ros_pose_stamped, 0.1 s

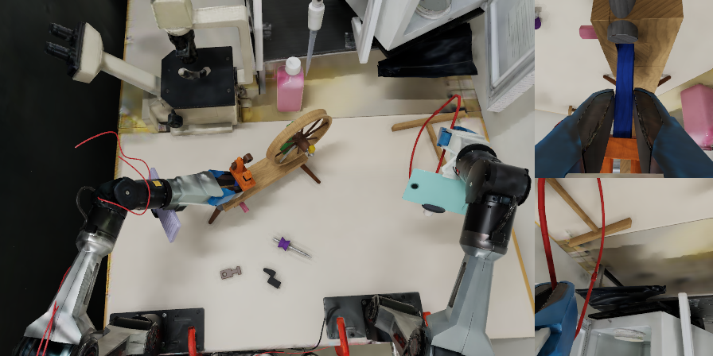R 355 -422 276, 53 -22 -82, 32 95 -5, 1. L 317 41 156, 24 -60 -77, 90 44 -6, 16. Camera 46 -24 984, 32 -1 -95, -7 -100 -1
right_pose: {position: {x: 0.3548, y: -0.4218, z: 0.2757}, orientation: {x: 0.147, y: 0.941, z: -0.073, w: 0.295}}
right_gripper: {position: 0.0014}
left_pose: {position: {x: 0.3165, y: 0.0409, z: 0.1562}, orientation: {x: 0.488, y: 0.803, z: -0.206, w: 0.274}}
left_gripper: {position: 0.0155}

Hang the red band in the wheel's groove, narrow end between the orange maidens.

right_pose: {position: {x: 0.3439, y: -0.3970, z: 0.2770}, orientation: {x: 0.018, y: 0.940, z: -0.155, w: 0.303}}
right_gripper: {position: 0.0013}
left_pose: {position: {x: 0.3164, y: 0.0409, z: 0.1562}, orientation: {x: 0.488, y: 0.803, z: -0.206, w: 0.274}}
left_gripper: {position: 0.0000}
